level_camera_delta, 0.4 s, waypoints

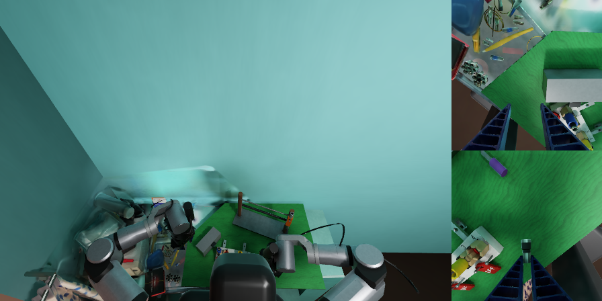R 167 1116 329, -9 98 17, 62 19 -76, 11. L -206 1045 409, -3 100 2, 65 0 76, 39. Camera 1267, -1 71 71, 100 2 0

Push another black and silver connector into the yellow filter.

R461481527479523540489 L500500500500500500501
